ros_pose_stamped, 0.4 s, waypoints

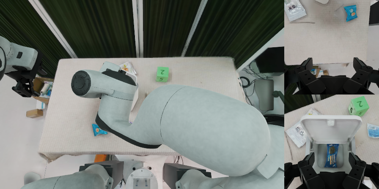R 426 135 218, 39 -16 -91, -37 -93 0, 72. L 367 423 349, 0 0 -100, -100 0 0, 85. Camera 123 11 882, 38 2 -93, 5 -100 -1
right_pose: {position: {x: 0.4259, y: 0.1348, z: 0.2185}, orientation: {x: 0.958, y: -0.185, z: 0.213, w: 0.043}}
right_gripper: {position: 0.0718}
left_pose: {position: {x: 0.3672, y: 0.4233, z: 0.3494}, orientation: {x: -0.708, y: 0.706, z: 0.000, w: 0.002}}
left_gripper: {position: 0.0849}

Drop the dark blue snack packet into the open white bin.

right_pose: {position: {x: 0.4129, y: 0.1398, z: 0.2925}, orientation: {x: 0.959, y: -0.185, z: 0.211, w: 0.044}}
right_gripper: {position: 0.0722}
left_pose: {position: {x: 0.3673, y: 0.4233, z: 0.3492}, orientation: {x: -0.708, y: 0.707, z: 0.000, w: 0.002}}
